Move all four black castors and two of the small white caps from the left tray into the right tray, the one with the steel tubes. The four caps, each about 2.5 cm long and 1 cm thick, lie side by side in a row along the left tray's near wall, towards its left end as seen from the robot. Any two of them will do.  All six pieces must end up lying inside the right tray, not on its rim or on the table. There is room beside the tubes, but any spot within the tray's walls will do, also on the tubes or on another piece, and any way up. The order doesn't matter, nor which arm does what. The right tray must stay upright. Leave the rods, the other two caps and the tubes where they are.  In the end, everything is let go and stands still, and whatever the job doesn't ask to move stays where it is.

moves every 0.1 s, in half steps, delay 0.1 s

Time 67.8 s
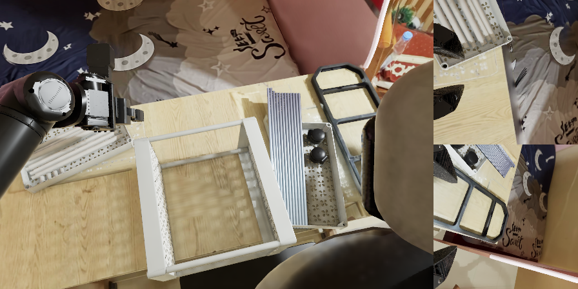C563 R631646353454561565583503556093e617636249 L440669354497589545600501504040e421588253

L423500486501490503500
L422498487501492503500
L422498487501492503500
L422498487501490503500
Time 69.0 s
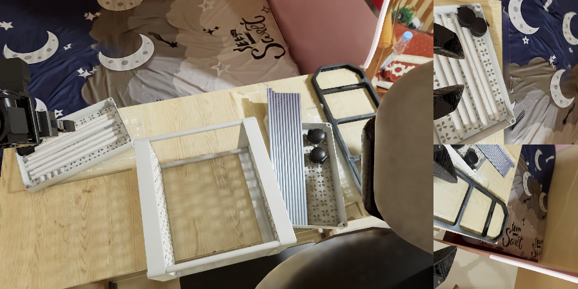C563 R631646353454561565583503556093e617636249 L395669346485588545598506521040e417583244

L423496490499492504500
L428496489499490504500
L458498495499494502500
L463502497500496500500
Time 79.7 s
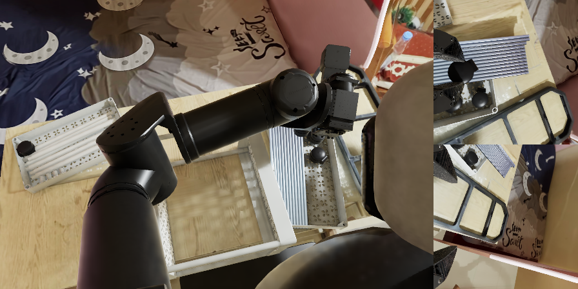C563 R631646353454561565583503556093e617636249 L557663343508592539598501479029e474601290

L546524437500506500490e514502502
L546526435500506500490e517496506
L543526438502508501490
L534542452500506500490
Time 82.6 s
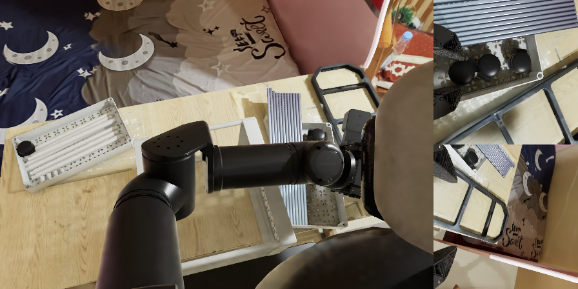C563 R631646353454561565583503556093e617636249 L571686324511591539596500473039e482608287

hold
L500476500
L500454500
L498434514503498499500
L490430524503496499500
L478440541502492501500
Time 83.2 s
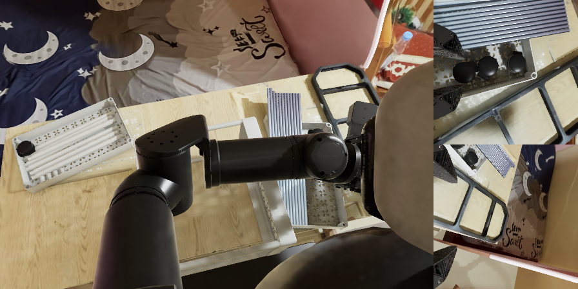C563 R631646353454561565583503556093e617636249 L571677324510592538596500474039e481606288

L470452553500488500500
L463466562500486500500
L459472567502484501500e482456522
L458476566501484503500e484452524
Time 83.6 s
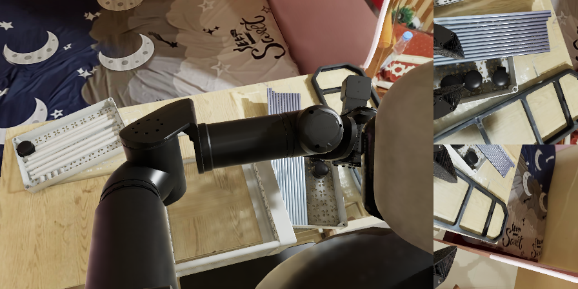C563 R631646353454561565583503556093e617636249 L566669333508592538598499481039e478601291

L453476569501486503500
L453478567499484502500
L450478564500482500508
L449476561502482501508
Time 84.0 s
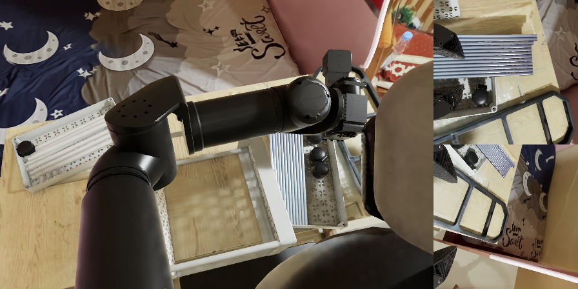C563 R631646353454561565583503556093e617636249 L557665345504592538600500491040e475594294

L446480556501484503507e481462513
L443480553499484502500e479458512
L435482552501482503500
L432486547501482503500
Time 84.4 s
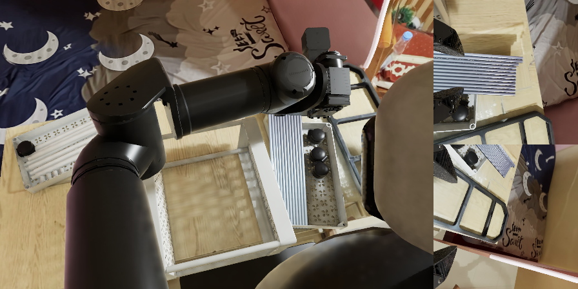C563 R631646353454561565583503556093e617636249 L547661354499593537600500502047e471589296

L433488539502482501500
L428488535502480501500
L427490531502480501500e467474498
L429490523502482501500e463472497
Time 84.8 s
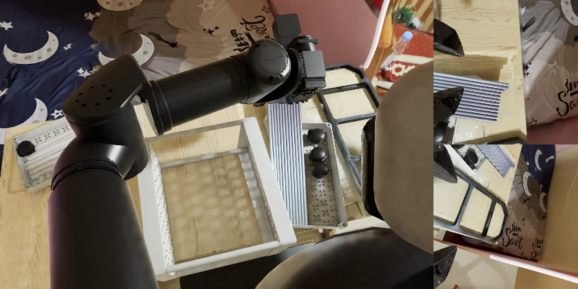C563 R631646353454561565583503556093e617636249 L534660361495593537599500515047e465587295

L422492519501484503500
L422498513499484502500
L424500507501484503500
L425500503501484503500
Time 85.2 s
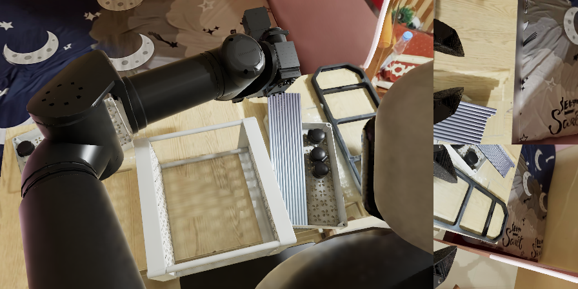C563 R631646353454561565583503556093e617636249 L520659364490593536597500526047e457584292

L427502499502484501500
L424506494502484501500
L423506490502484501500e455486477
L426508489501484503500e459482478
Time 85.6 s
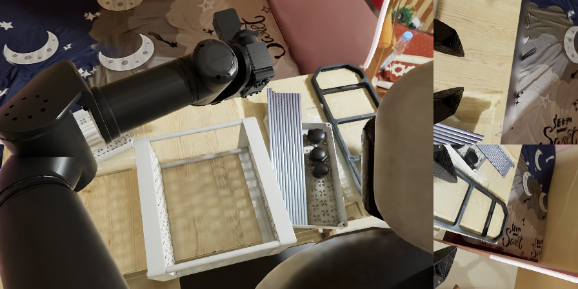C563 R631646353454561565583503556093e617636249 L505660363486592536593500537047e449583288

L425506491501486503500
L425508491501486503500
L423508490501486503500
L425510486501486503500
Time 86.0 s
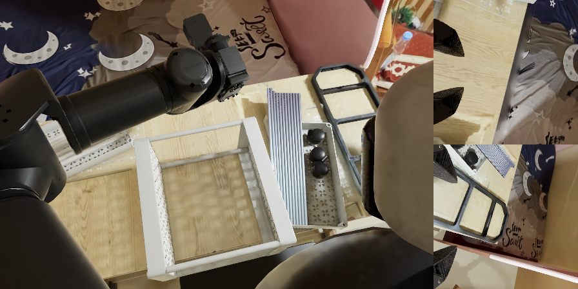C563 R631646353454561565583503556093e617636249 L491661362481592535589501546047e441582283

L425510486502484501500
L426510489500484500500
L426510489499486502500
L424508488501484503500
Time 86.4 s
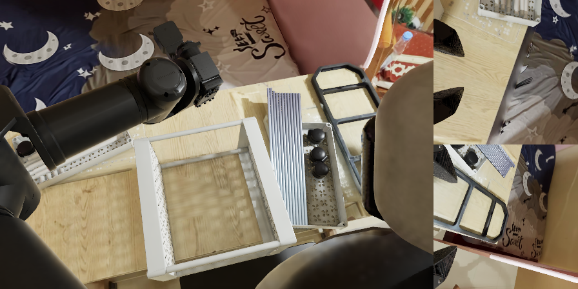C563 R631646353454561565583503556093e617636249 L476663359477592533584501555047e434581277

L426508489502484501500
L427508487502486501500
L424506488502486501500
L426506489501484503500
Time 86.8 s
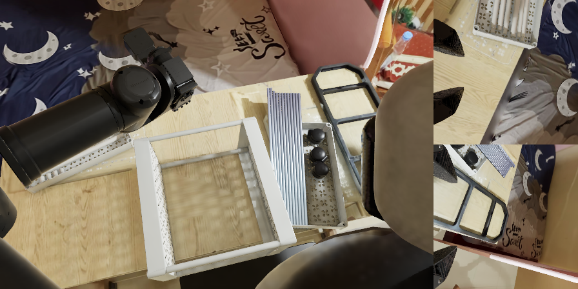C563 R631646353454561565583503556093e617636249 L462664356474591531578501563047e429581271

L425506491501484503500
L423508490502484501500
L421508489502484501500
L422506487499484502500
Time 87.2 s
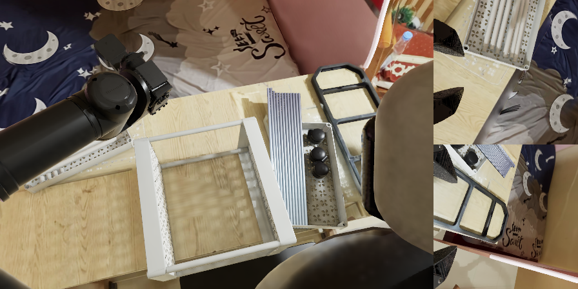C563 R631646353454561565583503556093e617636249 L448666354470591530571500570047e425580265

L422506487499484502500
L423504490501484503500
L424506488501484503500
L425506486502484501500
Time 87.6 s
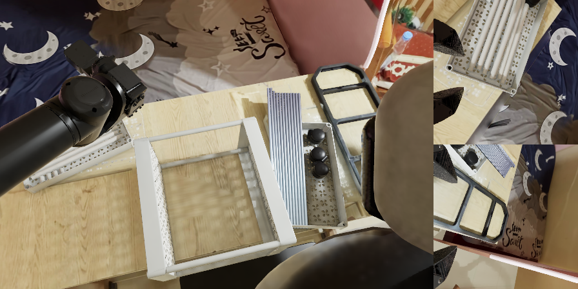C563 R631646353454561565583503556093e617636249 L433667352467590527564501577047e422579261

L423504486502484501500
L420502487501484503500
L422504487499486502500
L425504486499486502500
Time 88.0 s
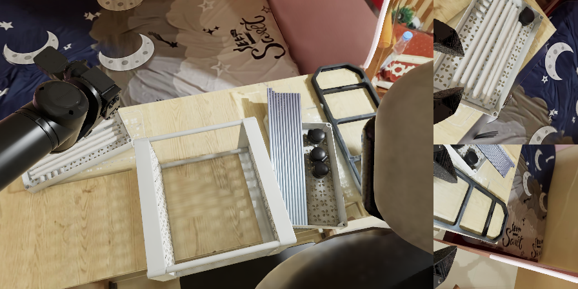C563 R631646353454561565583503556093e617636249 L419668349464590524556500583047e420579257

L423502486501484503500
L423500486501484503500
L423502486501484503500
L423500486501484503500e497510489
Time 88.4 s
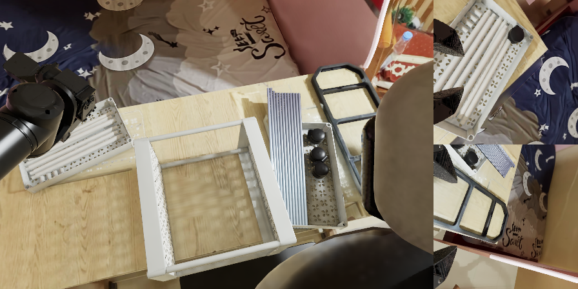C563 R631646353454561565583503556093e617636249 L404668346460589521547500588047e419578254

L423500486499484502500e499510489
L423500484502484501500
L425500486502486501500
L425500484499486502500
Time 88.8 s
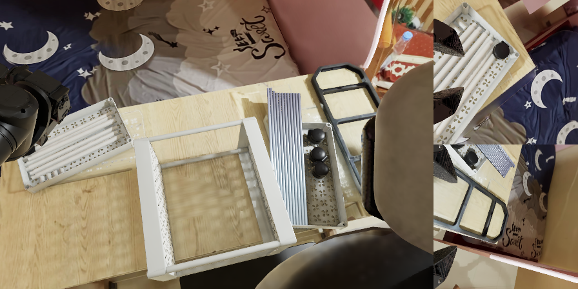C563 R631646353454561565583503556093e617636249 L390669344458589517538500593047e418579253

L451498490499490502500
L461500498501492503500
L462506500502492501500
L456508494501492503500
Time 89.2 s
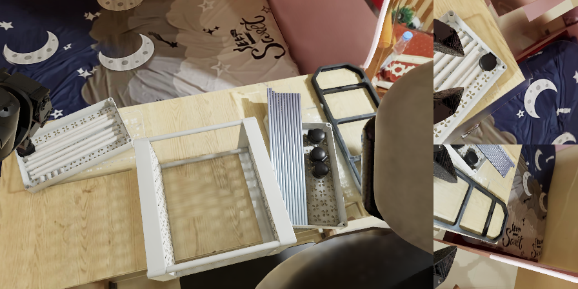C563 R631646353454561565583503556093e617636249 L380669342456589514532500595047e419579254

L474504496
L482512498
L485518501498498499500
L482520498
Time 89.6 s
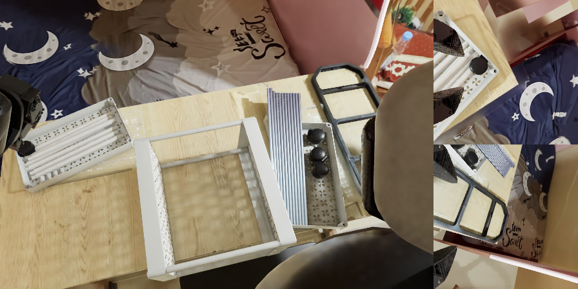C563 R631646353454561565583503556093e617636249 L375671341455588514529500596047e420580255

L487516500
L488514498
L490514499
L488514498499498502500
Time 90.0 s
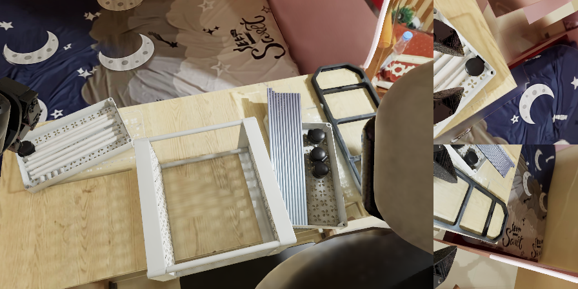C563 R631646353454561565583503556093e617636249 L372674342456589513528500596047e421581258

L490514499
L492508498
L494502498
hold
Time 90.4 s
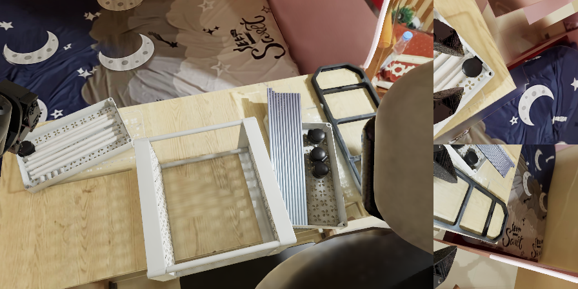C563 R631646353454561565583503556093e617636249 L371675342455589513527500596047e422582259

hold
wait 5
L494514500
L487528500
L487536496
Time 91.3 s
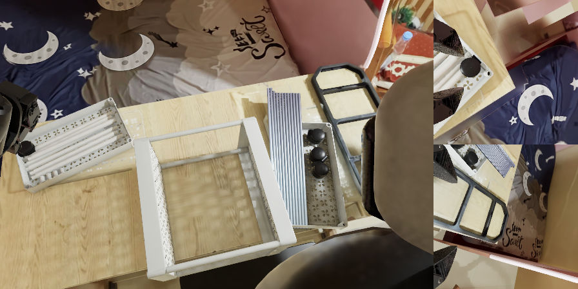C563 R631646353454561565583503556093e617636249 L370677342455588513528500596047e423583260

L489534496
L490526497
L492520498
L492518498
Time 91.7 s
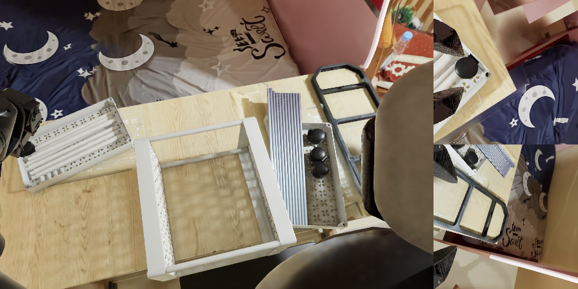C563 R631646353454561565583503556093e617636249 L368682342455588513527500596047e426586264

L494518498
L495516496
L495516496
L494514498
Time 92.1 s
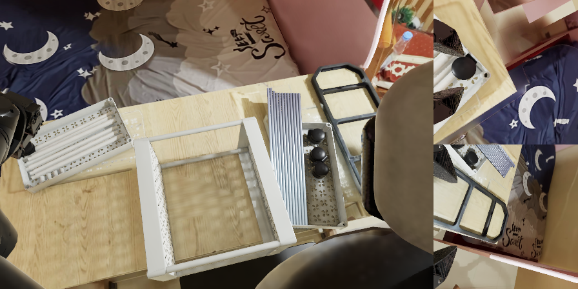C563 R631646353454561565583503556093e617636249 L366685342455588513527500596047e428587266

L497510497500500500460
L499504497500500500460
L499502497500500500461
L499502497500500500474
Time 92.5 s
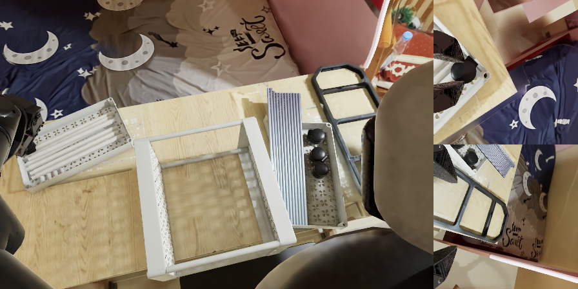C563 R631646353454561565583503556093e617636249 L366686342455588513528500596027e429588267

L499502497500500500474
L499502497500498500474
L499502496
hold
hold
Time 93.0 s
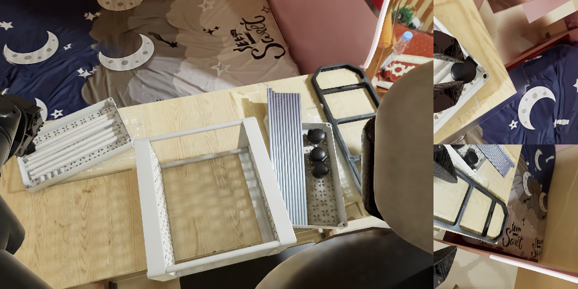C563 R631646353454561565583503556093e617636249 L366686342455588513527500596027e429588267

hold
hold
L503478497
L507456498
L527426507502504501490
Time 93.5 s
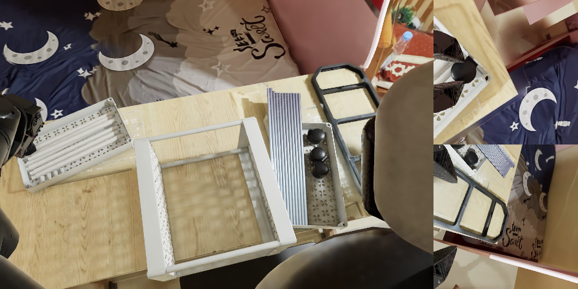C563 R631646353454561565583503556093e617636249 L366685341455588512527501596027e427587265

L550412514502508501490
L570438518503514499490
L573468521503514499490
L575488516500514500490
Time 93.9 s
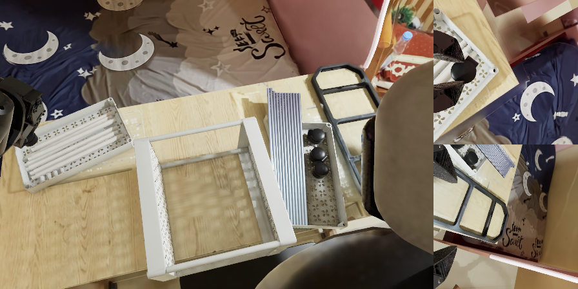C563 R631646353454561565583503556093e617636249 L376672342456588514532501595027e420581256

L573492515502514501490
L573494513502514501490e497512484
L572494513500514500490e499516489
L575494516501512498490
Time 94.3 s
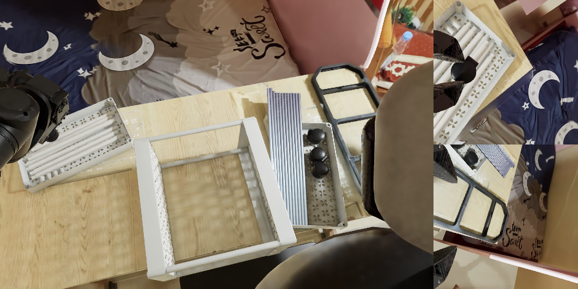C563 R631646353454561565583503556093e617636249 L391671345457588518541501591027e419581253

L575494516501512498490
L577494516500514500490
L577494516500514500490
L577494516501514498490
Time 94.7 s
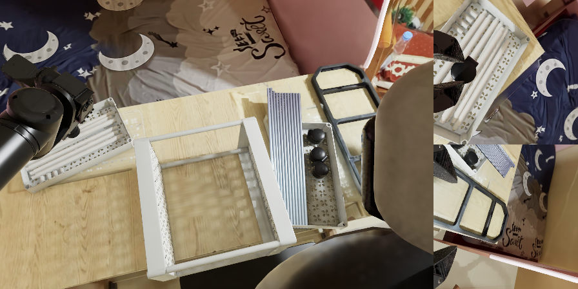C563 R631646353454561565583503556093e617636249 L405670347459589522548501588027e420583254

L577496514500514500490
L575496516500514500490
L579498515500514500490
L575496516500514500490
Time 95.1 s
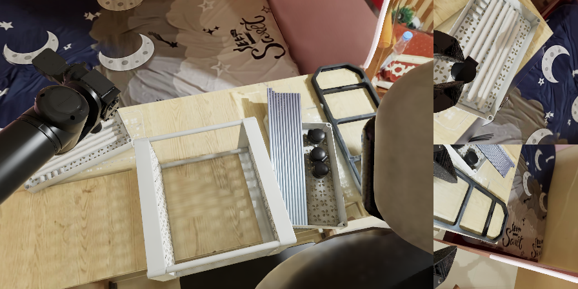C563 R631646353454561565583503556093e617636249 L420668350461589525556501583027e421584256

L577496514499514497490
L575494516498514499490
L574490518500514500490e517516520
L578490519501514498490e518516523
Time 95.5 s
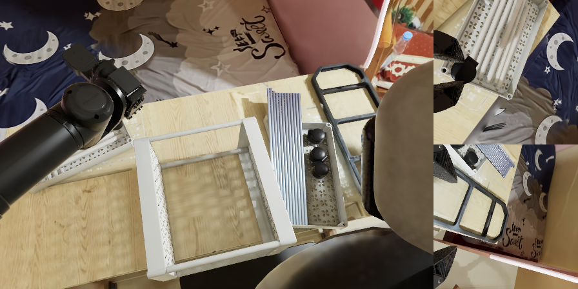C563 R631646353454561565583503556093e617636249 L434668352464589527563502578027e423585260

L579492517499514497490
L577492516499514497490
L576490518501514498490
L576490518500514500490
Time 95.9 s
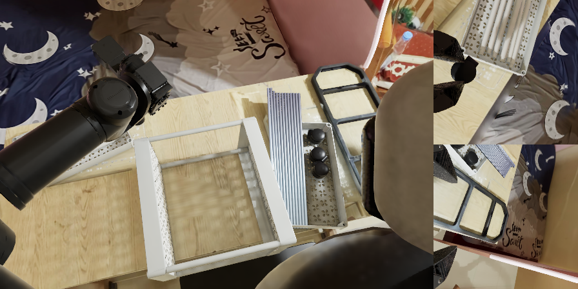C563 R631646353454561565583503556093e617636249 L449667355468590529569501572027e427588265

L576490518498514499490
L575488520498514499490
L574490520500514500490
L574490518501514498490
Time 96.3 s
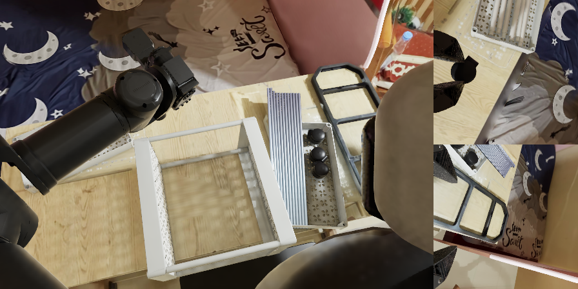C563 R631646353454561565583503556093e617636249 L464665358471591531576502565027e432589271

L572490517498512499490
L572490519498512499490e531486540
L574490520499514497490e533482540
L570490518500514500490
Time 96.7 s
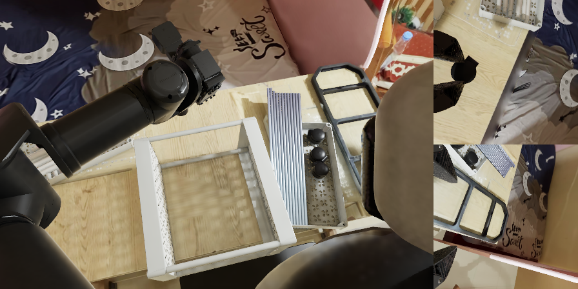C563 R631646353454561565583503556093e617636249 L478664361475591532581501558027e438589277

L572490519500514500490
L574492518498514499490
L572490517498512499490
L572490517500512500490
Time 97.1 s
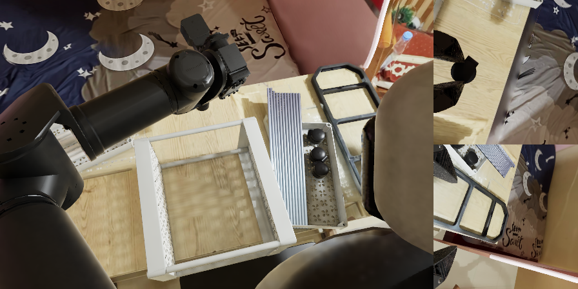C563 R631646353454561565583503556093e617636249 L493662364479592533586501551027e445587284

L572490517500514500490e543476537
L573490515498514499490e543472535
L570488516500514500490
L572492511500514500490
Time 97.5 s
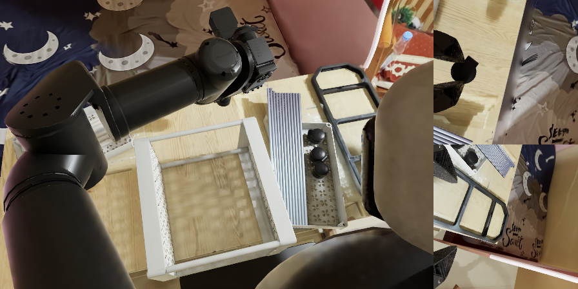C563 R631646353454561565583503556093e617636249 L507661367483593534590501543027e454585290

L573494503500514500490
L574494499500514500490
L575496497500514500490e541482522
L573498488500516500490e536482518
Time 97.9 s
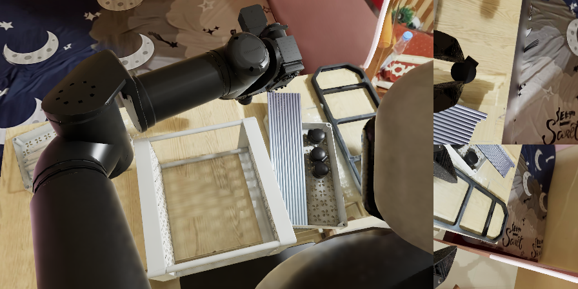C563 R631646353454561565583503556093e617636249 L522660367487593535594501534027e462584294

L569496482502516501490
L566500477502516501490
L567502467503518499490
L564506460503518499490
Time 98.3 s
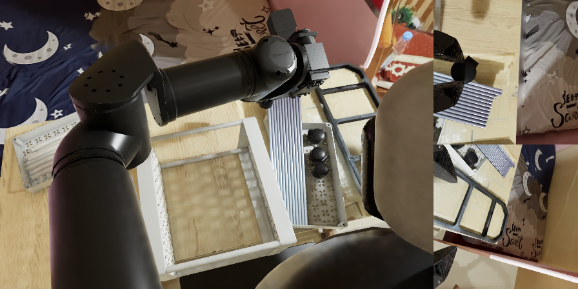C563 R631646353454561565583503556093e617636249 L535660363491593537597500523027e469583297

L563508455502516501490
L556510449502516501490e519496506
L554510444503516499490e513496504
L545510445504516501490
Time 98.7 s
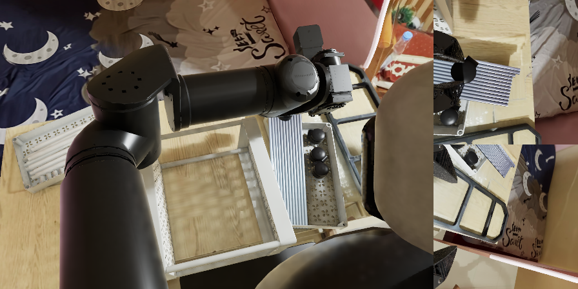C563 R631646353454561565583503556093e617636249 L547662353496592538599499513027e472584297

L544510443506516502490
L540514435504514501490
L537516430502514501490
L537514432503514499490
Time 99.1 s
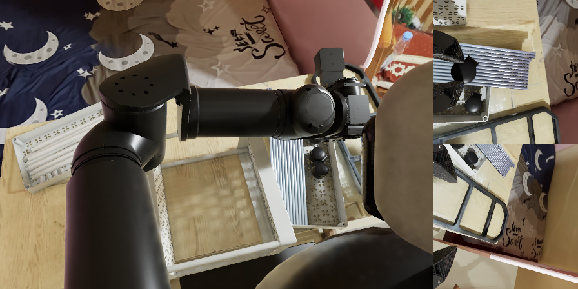C563 R631646353454561565583503556093e617636249 L555663342499591541600500503027e474586297

L537514432504514499490
L535514431504514501490
L535516429502514501490e521508500
L535516431502514501490e521510499
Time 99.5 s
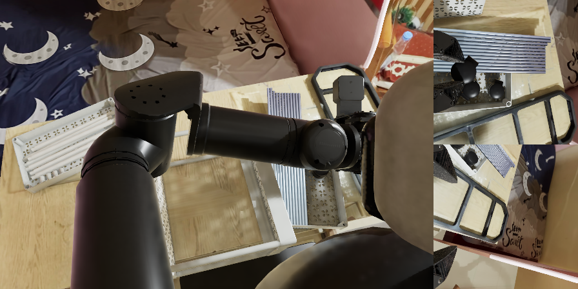C563 R631646353454561565583503556093e617636249 L562666329503590544600500495027e476589296

L534514433504516501490
L533528437504514499490
L529542442503512499490
L524546447502510501490
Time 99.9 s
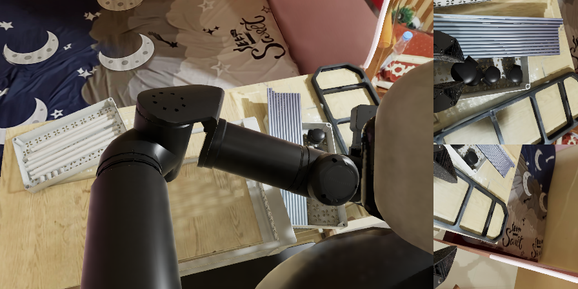C563 R631646353454561565583503556093e617636249 L568670317507589546599500486027e481593296

L515528467502506501490
L505530485
L501532498
L501536496
